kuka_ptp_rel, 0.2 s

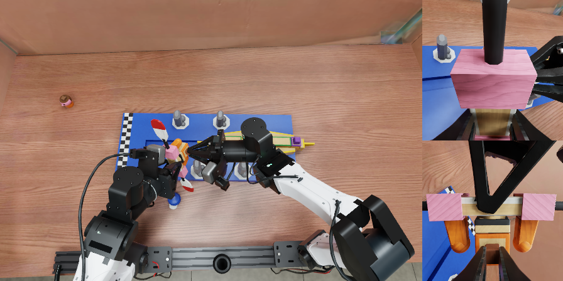R joints 33 88 43 25 -49 -84, 265 74 216, 11 97 -23, 38 17 91, 13. L joints -19 38 32 -26 12 -17, 234 124 216, 71 -48 -52, -34 -87 34, 31. Camera 32 32 909, 36 -1 -93, -4 -100 0

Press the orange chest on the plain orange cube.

R: PTP_REL {A1 -0.15, A2 0.23, A3 0.24, A4 -0.26, A5 -0.52, A6 -0.28}
R: GRIP(0.0)
L: GRIP(17.1)
